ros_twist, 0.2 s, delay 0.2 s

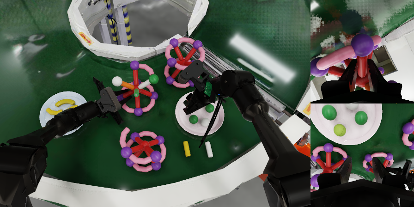R 406 -155 136, 30 32 -90, -67 74 4, 40. L 485 59 48, 58 -73 -35, 80 42 44, 17. Camera 52 -24 838, 44 -2 -90, -6 -100 -1

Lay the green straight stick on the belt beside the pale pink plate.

right_twist: {linear: {x: 0.013, y: 0.113, z: 0.172}, angular: {x: 1.32, y: 0.33, z: -0.84}}
right_gripper: {position: 0.036}
left_twist: {linear: {x: 0.000, y: 0.000, z: 0.000}, angular: {x: 0.00, y: 0.00, z: 0.00}}
left_gripper: {position: 0.000}
